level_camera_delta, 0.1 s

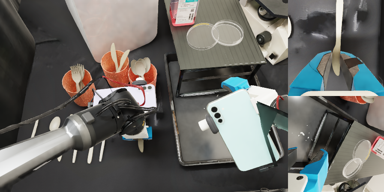R 209 520 273, -14 78 61, -42 -60 68, 45. L -29 670 212, 7 98 18, 100 -7 1, 14. Camera 715, -2 89 46, 100 3 0

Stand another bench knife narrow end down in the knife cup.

R500500500 L488450512498449480494
